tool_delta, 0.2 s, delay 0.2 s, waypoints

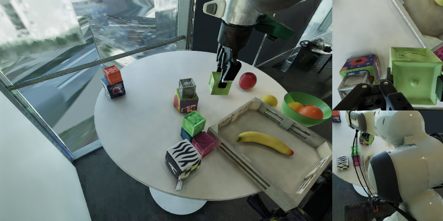R 167 292 411, -1 100 1, -3 0 -100, 49. Camera 505, -1 72 69, 100 1 0

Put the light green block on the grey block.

R448441501499501492460
